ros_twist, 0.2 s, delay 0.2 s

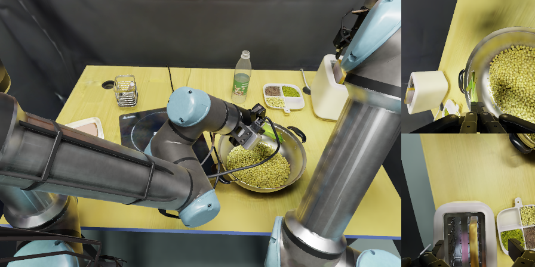R 680 -474 243, 0 0 -100, 17 99 0, 88. L 383 -133 198, 42 -63 -65, -36 54 -76, 2. Camera -110 28 723, 67 1 -74, 2 -100 1

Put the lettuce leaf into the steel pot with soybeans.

right_twist: {linear: {x: 0.000, y: 0.000, z: 0.000}, angular: {x: 0.00, y: 0.00, z: 0.00}}
right_gripper: {position: 0.088}
left_twist: {linear: {x: 0.001, y: 0.001, z: -0.002}, angular: {x: 0.00, y: 0.00, z: 0.00}}
left_gripper: {position: 0.000}
